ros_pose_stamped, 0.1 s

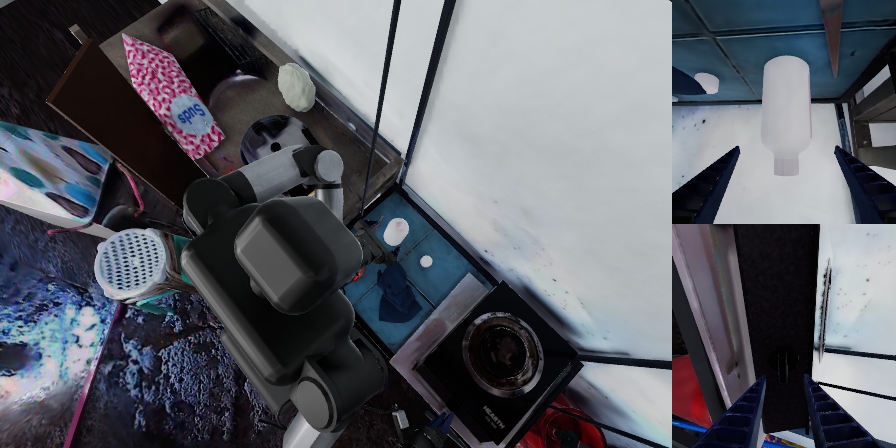R 127 -524 77, 94 0 -34, 34 -2 94, 40. L 354 -31 126, 76 -5 -65, 6 100 -1, 99. Camera 37 -144 1196, 20 22 -95, 75 -66 0
right_pose: {position: {x: 0.1272, y: -0.5235, z: 0.0766}, orientation: {x: 0.583, y: 0.575, z: 0.410, w: 0.402}}
right_gripper: {position: 0.0399}
left_pose: {position: {x: 0.3541, y: -0.0307, z: 0.1259}, orientation: {x: 0.024, y: 0.909, z: -0.015, w: 0.416}}
left_gripper: {position: 0.0990}

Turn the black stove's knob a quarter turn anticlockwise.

right_pose: {position: {x: 0.1105, y: -0.5243, z: 0.0808}, orientation: {x: 0.584, y: 0.575, z: 0.408, w: 0.402}}
right_gripper: {position: 0.0402}
left_pose: {position: {x: 0.3541, y: -0.0306, z: 0.1258}, orientation: {x: 0.025, y: 0.909, z: -0.016, w: 0.416}}
left_gripper: {position: 0.1002}
